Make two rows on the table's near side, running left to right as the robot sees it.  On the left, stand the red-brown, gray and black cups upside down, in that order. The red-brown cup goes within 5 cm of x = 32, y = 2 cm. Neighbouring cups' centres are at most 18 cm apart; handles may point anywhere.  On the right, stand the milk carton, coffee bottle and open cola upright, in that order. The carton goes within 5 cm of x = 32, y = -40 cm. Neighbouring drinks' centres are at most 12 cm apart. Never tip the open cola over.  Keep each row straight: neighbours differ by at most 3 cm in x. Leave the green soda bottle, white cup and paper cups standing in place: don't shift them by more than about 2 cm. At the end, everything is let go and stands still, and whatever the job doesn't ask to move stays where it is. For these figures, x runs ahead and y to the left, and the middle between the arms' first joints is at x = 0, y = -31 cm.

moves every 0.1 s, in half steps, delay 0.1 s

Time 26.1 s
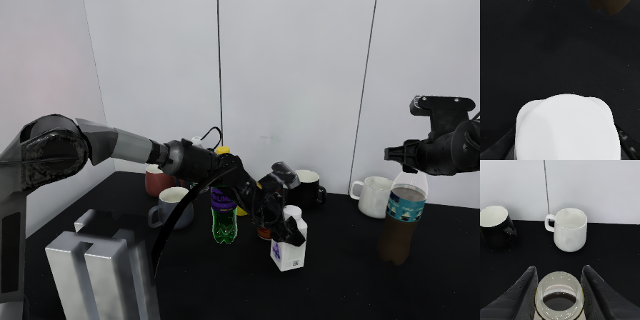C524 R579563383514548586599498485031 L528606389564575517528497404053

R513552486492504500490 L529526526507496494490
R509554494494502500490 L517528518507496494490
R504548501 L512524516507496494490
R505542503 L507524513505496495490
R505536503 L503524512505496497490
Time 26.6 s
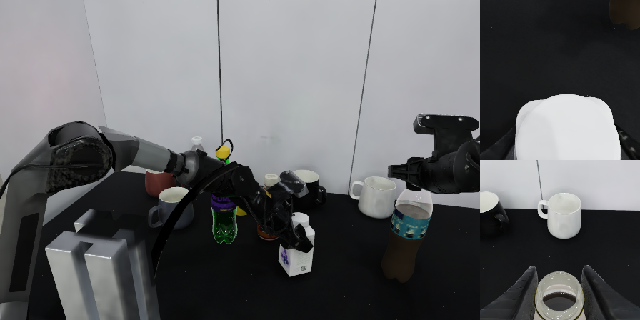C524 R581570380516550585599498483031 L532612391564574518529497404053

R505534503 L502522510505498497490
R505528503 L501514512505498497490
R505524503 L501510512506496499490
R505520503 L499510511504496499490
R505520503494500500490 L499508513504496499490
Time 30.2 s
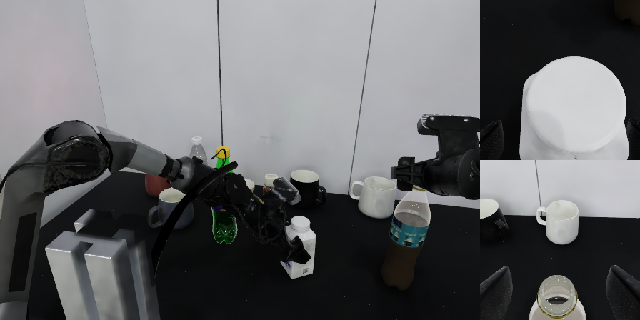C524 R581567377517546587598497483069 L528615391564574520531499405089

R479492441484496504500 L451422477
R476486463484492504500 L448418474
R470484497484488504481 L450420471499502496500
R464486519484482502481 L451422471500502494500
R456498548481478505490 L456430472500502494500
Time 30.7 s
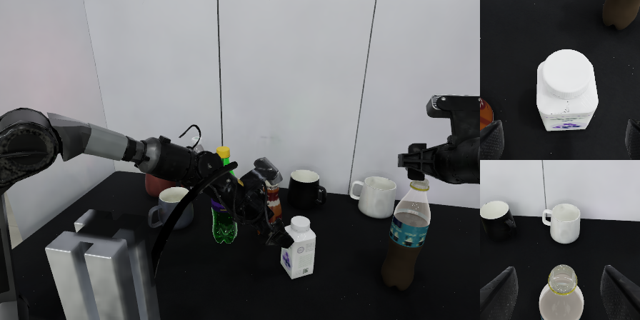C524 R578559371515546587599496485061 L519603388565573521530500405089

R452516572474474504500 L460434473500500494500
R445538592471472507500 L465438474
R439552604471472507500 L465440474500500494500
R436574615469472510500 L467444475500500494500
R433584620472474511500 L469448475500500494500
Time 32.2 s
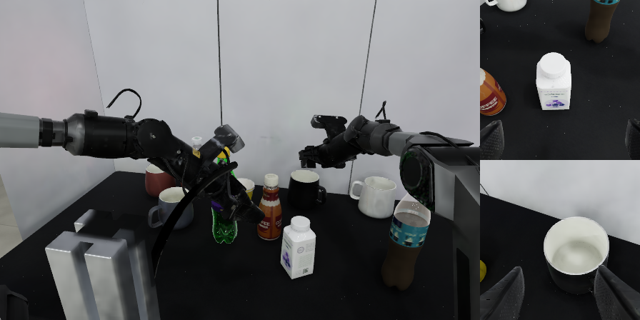C524 R547592442474563573596511525051 L504582379570568523532499405089

R471562517491494506500 L494478485
R480538501491494504500 L497480486
R485522489493496504500 L497482488
R488518486493496504500 L497482488
R488520484490496502500 L497482488
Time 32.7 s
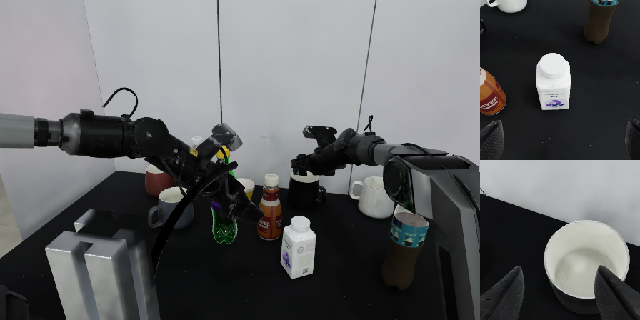C524 R544598448472562573596512526051 L503581378571567523532498405089

R487522483488496503500 L500484490
R490522484488496503500 L500488494
R492520485490496502500 L503490495
R495514489494498501500 L502492500
R499508494 L502492500
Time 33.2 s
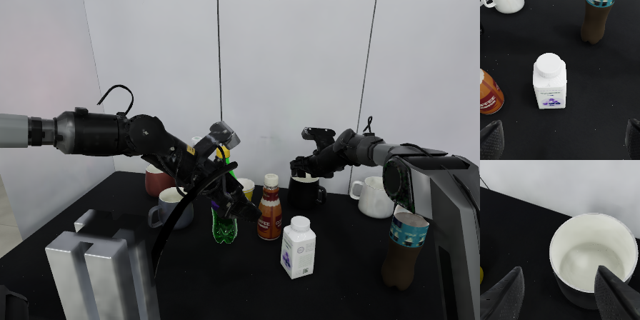C524 R543600447470564570595514527051 L502580377571567522531498405090

L502494501
hold
R500496502
hold
hold
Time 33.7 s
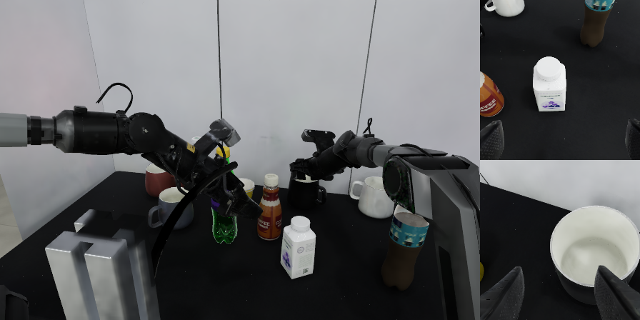C524 R542601446470565570595515527051 L503579377572566522531498405090

hold
R494500510
R490504519
R485512531
R483524537
R483534539
R483536537
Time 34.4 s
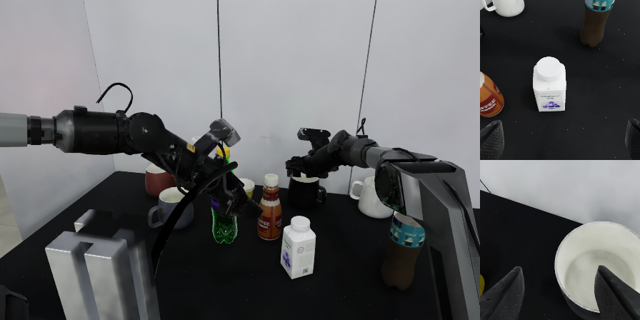C524 R540602451469564570595516527051 L503579377572566522531498405090

R486534534
R487530530
R490526525
R493522520
R496516516
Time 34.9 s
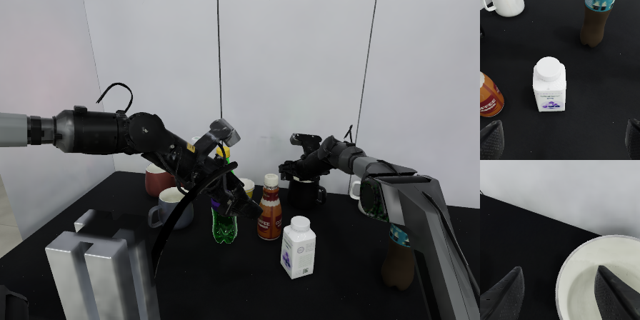C524 R537608457469564570595516527051 L503579377572566522531498405090

R499512511
R500512506500500498460
R499510504500500498460
R500508502500500498464
R500506502500500498483
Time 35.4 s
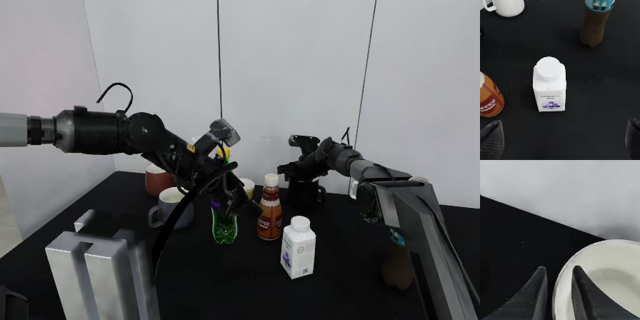C524 R536609459469565570595516527017 L503579377572566522531498405090

R500506502500500498490
R500506502500500498490
R500494502500500500490
R500484502
R500464502
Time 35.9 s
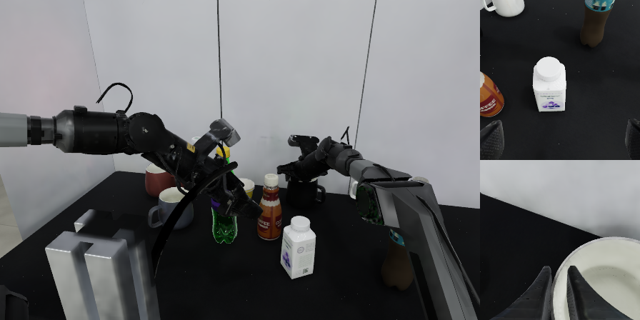C524 R536609459469565569595515528010 L503579377572566522531498405090

R502446501
R502438501
R503430503506500499491
R504436507510500500492
R504442507512502499492
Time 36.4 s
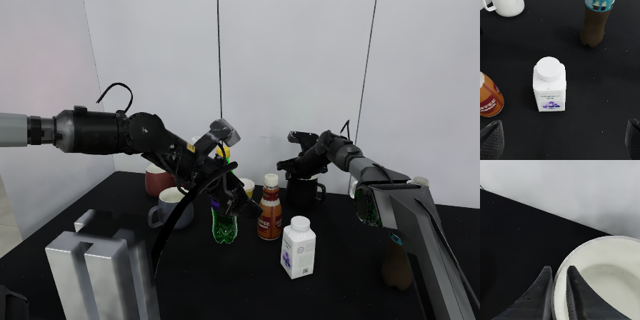C524 R536607458469569565595517527010 L503579377572566522531498405090

R504450509514502499492
R504452507512502499492
R502452508514500499492
R502452508514500499492
R502454508512500499492
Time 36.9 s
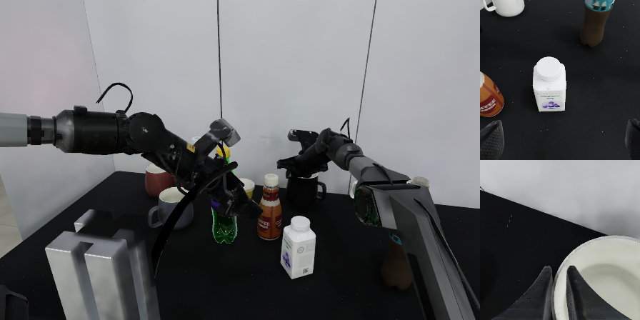C524 R536606458469569565595517527010 L503579377572566522531498405090

R502458508512500499492
R501470506508500500492
R501482506
R501492504
hold
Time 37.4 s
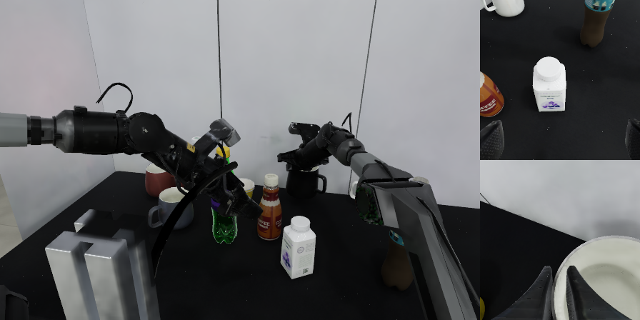C524 R536601459469566569595516528010 L503579377572566522531498405090

R500504500
R500508498
R501508498
R500508498
R500508498
R501506498
R502506500
R500506500
hold
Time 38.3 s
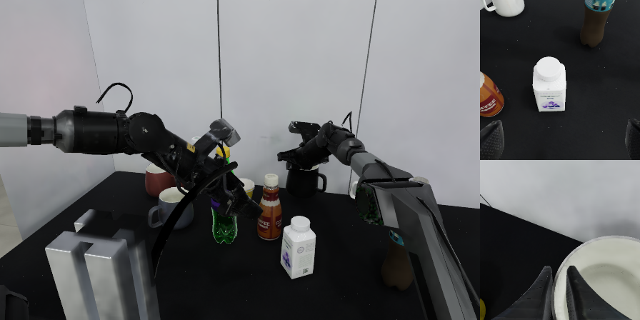C524 R536600459469565569595515528010 L503579377572566522531498405090

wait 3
R498480492499504511492 L499490504494492493500
R496458484498508523492 L500478510486484487500
R493430471493512539492 L501458520476474477510
R488402462492516551492 L501440529469466468510
R492378451491520562492 L499424537463460460505
R492368444488522569492 L498414540460458454500
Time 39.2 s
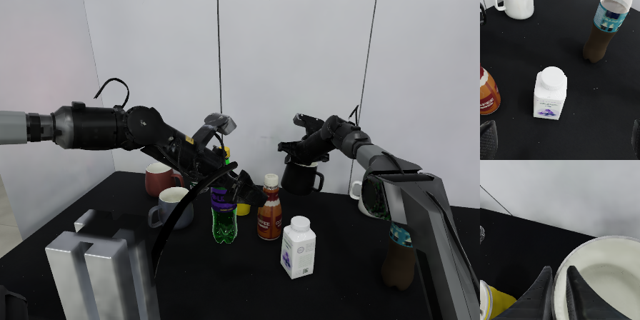C524 R534591455462562568592534521010 L503575379575562523543481412099

R490364435486522576492 L497406546458456449500
R488360429483522581492 L496400549456454447500
R487358423482520585492 L493396553453454444500
R486358419483518587492 L489396556452456442500
R485360417483516587492 L487398557452458442500
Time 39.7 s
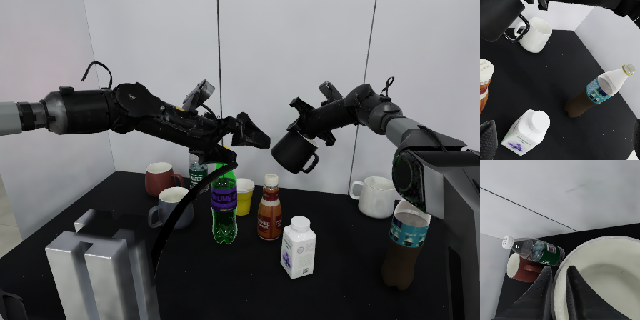C524 R532563443447545572566575502010 L505559387584544531553440441099

R485362415483516587492 L485400555452460442500
R488368419482514585492 L485406555454462441500
R489372422482512585492 L485414555455466443500
R495386431485512580492 L486426553460470448500
R497396437486510576492 L488436550461474452500
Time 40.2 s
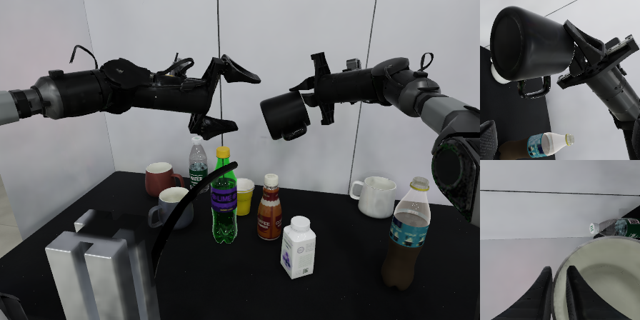C524 R530538428437524574524597489010 L504541395588524542536410475099

R498416449487508565492 L490452544469478458500
R498432457487504557492 L491460539475482465500
R496458474489502540492 L494476526484488479500
R497478486492500525492 L496488517493492489500
R497490495494498516492 L496496509499496496500
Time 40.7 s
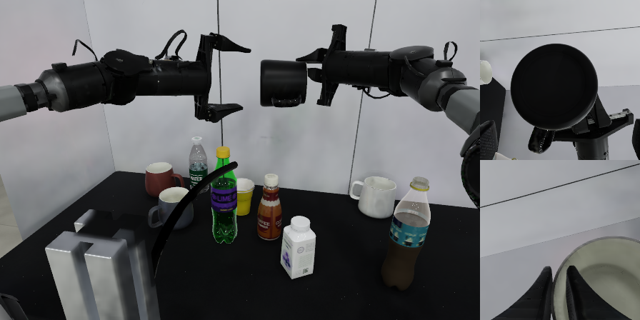C524 R530520419438504578486598484010 L504530402586510550512401500099

R495496495495498512492 L496498509
R495496495495498512492 L498498507
R495496495495498512492 L498500507
R495494495496498509492 L498500507
R497494497498498507492 L499500504
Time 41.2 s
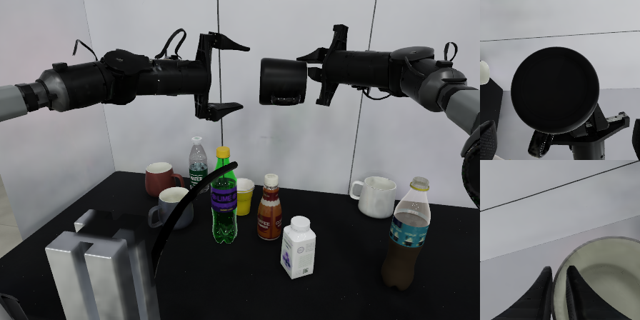C524 R531520419438504578483597482010 L504529403586510551511401501099

R497496497
R498496499
R500498498
hold
hold
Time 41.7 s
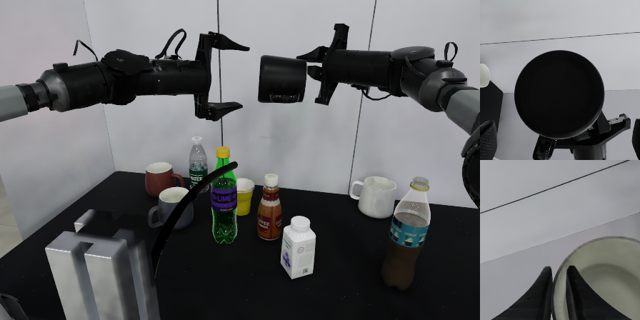C524 R530520418438503578480596481010 L504529403585509551511401500099

L506502507500498498500
L512506514
L520508522
L529508524499500496500
L535506524
L539502523
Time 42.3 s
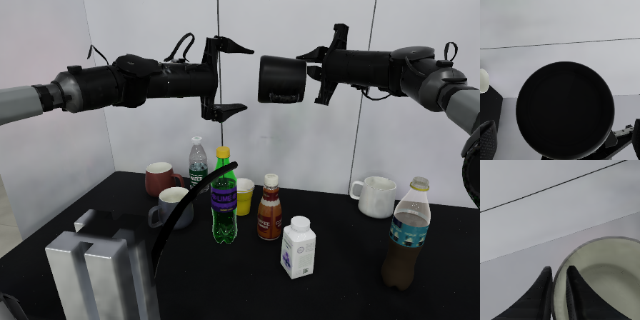C524 R530520418437503578480596481010 L506531407585509553510401501099

L540500521
L539498517
L536500514
L532500511
L527500508
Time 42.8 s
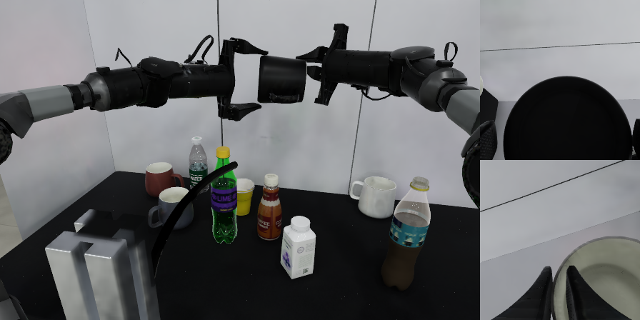C524 R530520418437503578480596481010 L514532413584508553509400501099

L522498505
L517498502
L514498499
L511498495500500500460
L507496494500500500460
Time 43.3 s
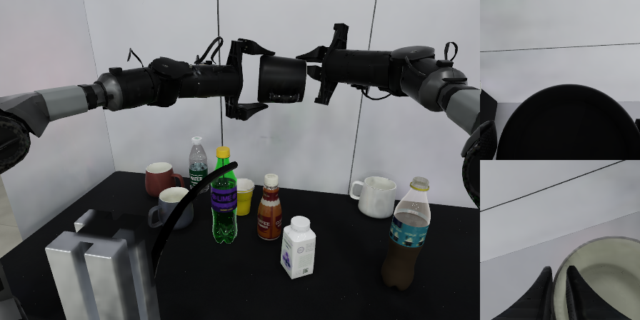C524 R530520418437503578481596481010 L518532416584508553509400501097

L507500494500500500460
L507502494500502500460
L507502494500502500460
L507502494
L505500495
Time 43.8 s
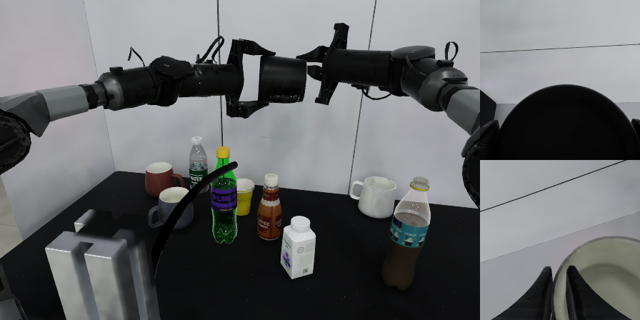C524 R530520418437503578481596481010 L518532416584508554509400501094

L505502495
L505502495
L503502495
L503502495
L503502495
L503502495
L503502495
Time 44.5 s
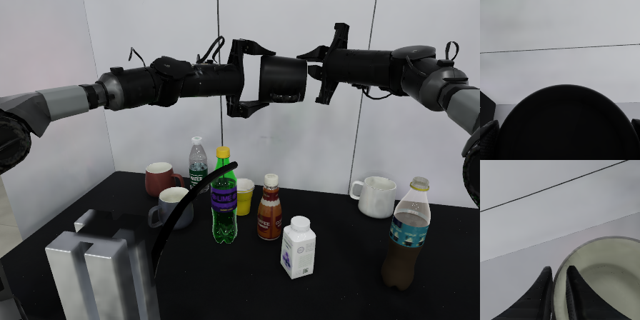C524 R530519418437503578481596481010 L518532416584508554508400501094

L503502495
L503502495
L503502495
L501502496
L503502495
L501502498
L501502498
hold
R498504500500500500540
R498508500500500498540
R498508500500498498531
R491516498499496494511 L498490500
R492518492499494494500 L492484502
R499518486499494494500 L486480501500498494490
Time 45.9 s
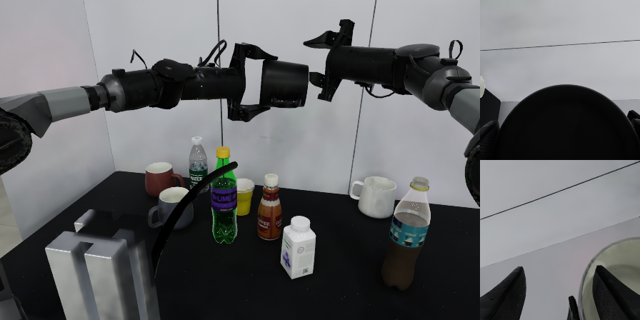C524 R532518418440501580478596482049 L519534415585509552510401501094

R509518471499494494500 L474480502
R519518460498496492500 L462480505
R529518450498496492500 L435492502506496507490
R539518443498496492500 L409502500510494516490
R544520446500498490500 L401520490516496529490
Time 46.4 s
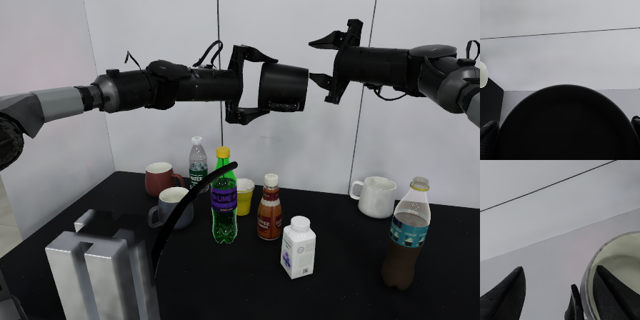C524 R534517411437501578478596481049 L517536411587512547513401501094

R545520450501502487500 L410532477522500538490
R532534455498500484500 L426540459524508546490
R525542459498498482500 L439544447527512549490
R520544464497500480500 L450554447528514553490
R518544465498500476500 L460564448528514555490
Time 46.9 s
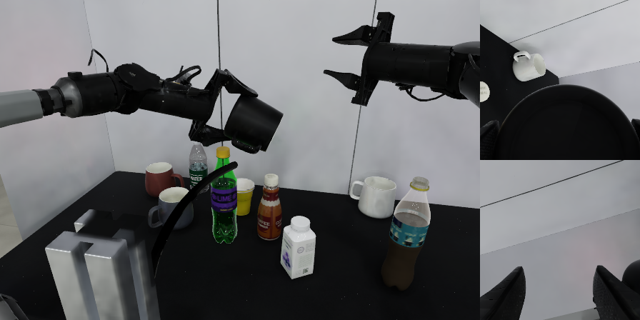C524 R542515399439500579480597485049 L503550402584537541545412486094

R515546468498500474500 L469574452529516557490
R513550470497502472500 L475580457529516557490
R510552475497502470500 L480584468531516556490
R508552475496502468500 L484586479532518556490
R507552478496500468500 L488588493532516552490
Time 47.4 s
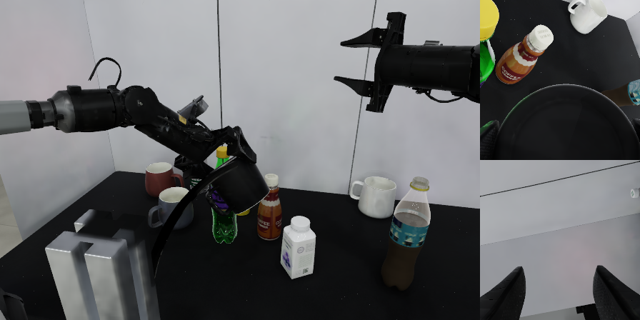C524 R543516391440504580490599488049 L497571389569565533573442463094

R505552480498500468500 L495594503532516552490
R504552483498500468500 L497594513530514546490
R502554485498500468500 L499592521529514542490
R501552487496500468500 L501580529527510533490
R501552489496502468500 L504570534525508525490
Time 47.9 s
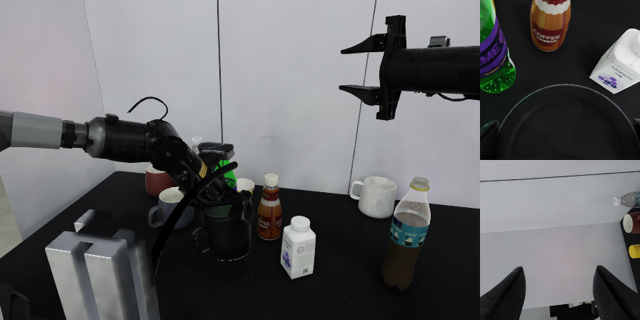C524 R543519385442511581507599491049 L493596386540584537580488441094

R500550490497502470500 L510552531518504508490
R502550493499502469500 L511538526512500497490
R503546497499502471500 L511528520508498490490
R504546499499502471500 L513522517505498488490
R504544501498502474500 L512518516505498488490
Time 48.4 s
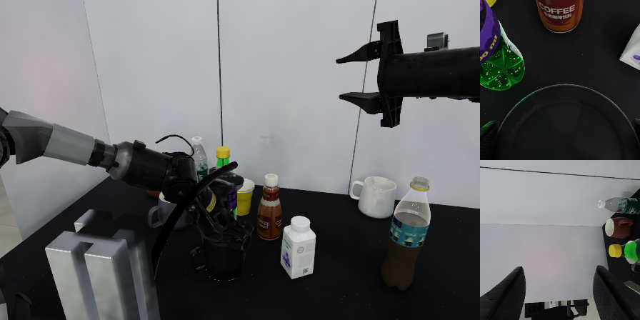C524 R541522380443517581521598494049 L492609388531585542578502437094

R507542502498502476500 L510514516503498489490
R508542506497502478500 L510508514503498489490
R508540508497502480500 L510504514503498489490
R509538510496502484500 L505504513502496491490
R511536510495502487500 L503502512500496492490
